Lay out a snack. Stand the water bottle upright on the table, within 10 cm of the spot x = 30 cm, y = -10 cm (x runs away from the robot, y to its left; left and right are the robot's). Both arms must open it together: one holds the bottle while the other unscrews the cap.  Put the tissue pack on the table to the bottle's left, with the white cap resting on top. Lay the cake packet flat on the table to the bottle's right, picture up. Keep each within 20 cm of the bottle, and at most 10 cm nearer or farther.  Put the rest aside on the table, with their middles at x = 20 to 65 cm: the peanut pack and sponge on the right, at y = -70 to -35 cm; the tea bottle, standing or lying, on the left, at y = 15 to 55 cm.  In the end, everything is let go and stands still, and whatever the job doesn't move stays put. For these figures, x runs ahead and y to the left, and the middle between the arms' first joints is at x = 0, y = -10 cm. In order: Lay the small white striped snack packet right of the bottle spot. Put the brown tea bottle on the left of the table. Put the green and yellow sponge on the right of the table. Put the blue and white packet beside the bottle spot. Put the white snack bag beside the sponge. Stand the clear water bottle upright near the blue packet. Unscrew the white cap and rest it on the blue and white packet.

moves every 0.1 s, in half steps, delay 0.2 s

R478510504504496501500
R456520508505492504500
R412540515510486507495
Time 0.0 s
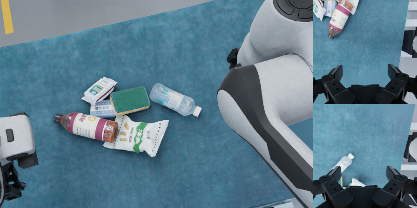C571 R549678313500600498531498405085e586593203 L431679275497600500529501404085e467594163

R375560519514480510495
R354576521514476510493
R347582523514476508500
R349584524514478508494
R350582526516478511500
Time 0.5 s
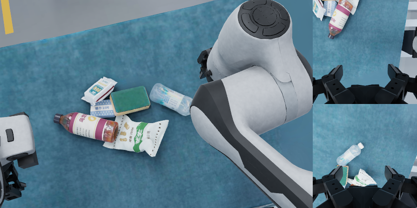C571 R529685317494600508543509410077e585590210 L431679275497600500529501404085e467594163

R350582528516478511494
R348580527513478512500
R345580529513478512494
R342578532513478512500
R339578535513478512493
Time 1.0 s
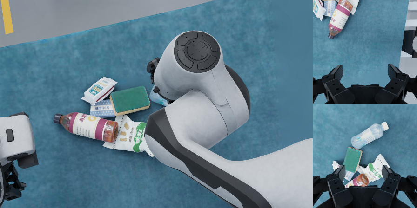C571 R502698321486597518556523421070e575587227 L431679275497600500529501404085e467594163

R339578537514478510500
R347582538514480510495
R355584538512482510500
R385590536508486509500
R408592535505490506500
